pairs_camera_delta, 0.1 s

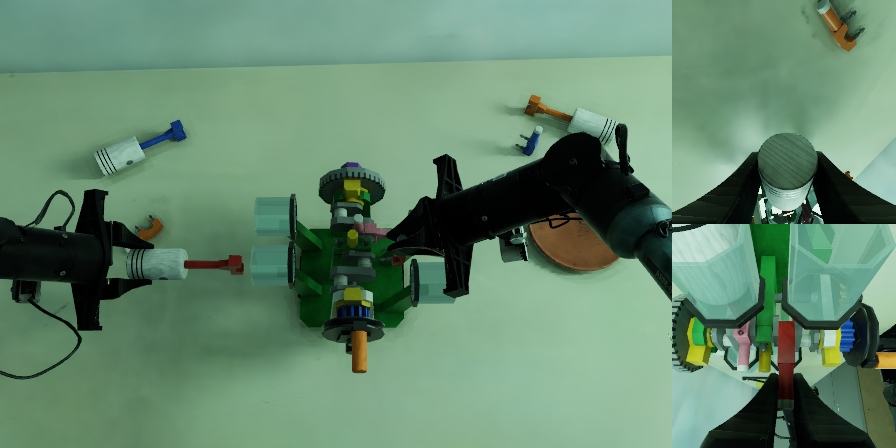R 77 21 734, -72 31 62, 0 90 -44, 11. L -249 51 794, 51 13 85, -1 -99 15, 40. Camera 855, -1 -44 -90

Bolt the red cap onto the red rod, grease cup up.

R: position x=+0 y=-2 z=-1 rotation rx=+0.5 ry=-0.1 rz=+0.1 grip=-11 | L: position x=+0 y=+0 z=+0 grip=-40
